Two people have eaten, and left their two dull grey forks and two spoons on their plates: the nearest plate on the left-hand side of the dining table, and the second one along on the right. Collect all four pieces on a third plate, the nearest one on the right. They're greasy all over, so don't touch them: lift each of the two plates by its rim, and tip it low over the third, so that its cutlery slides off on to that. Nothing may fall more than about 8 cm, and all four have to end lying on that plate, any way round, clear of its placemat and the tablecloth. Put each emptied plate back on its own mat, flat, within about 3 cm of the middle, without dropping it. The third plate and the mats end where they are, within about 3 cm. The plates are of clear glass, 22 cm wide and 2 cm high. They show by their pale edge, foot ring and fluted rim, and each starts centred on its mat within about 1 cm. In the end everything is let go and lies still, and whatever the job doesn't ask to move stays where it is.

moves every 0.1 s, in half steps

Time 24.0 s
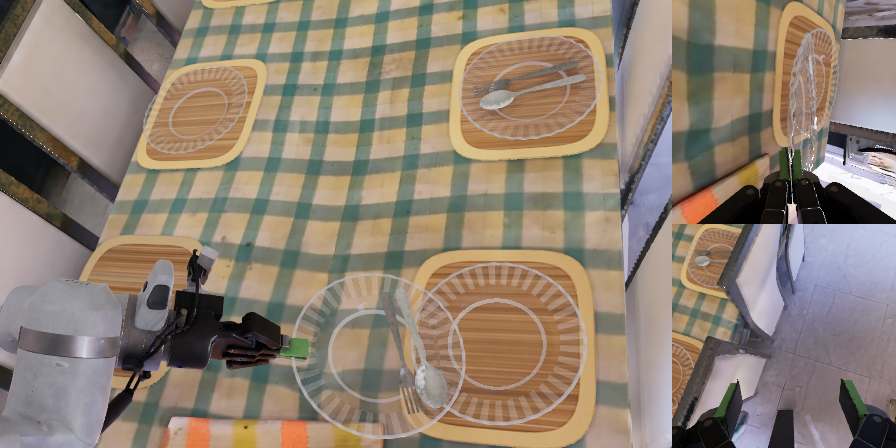C553 R591615357490586549599502516087e603577206 L429687330580560503560420501004e395553259

L510476509501496519496
L510474509501496519496
L512470510500496523496
L512468510501496525496
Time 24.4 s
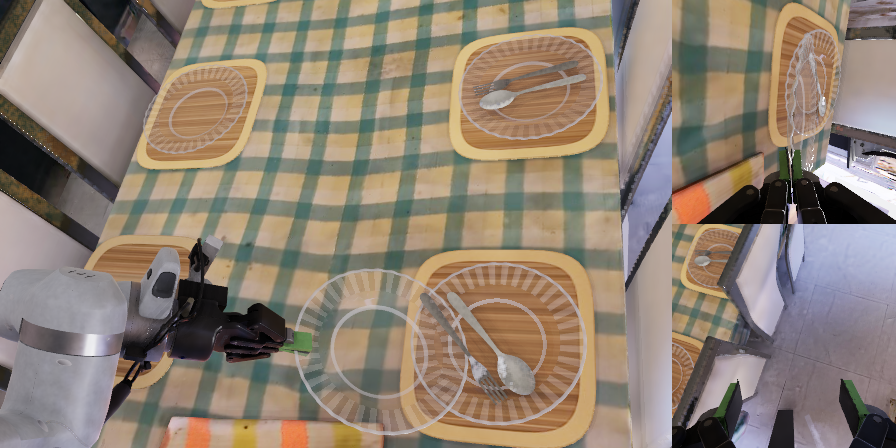C553 R591615357490586549599502516087e603577206 L432683331575566503566425502004e401550252

L512466510501496527496
L512464508502498530496
L514464508502498530496
L514464510502496530496
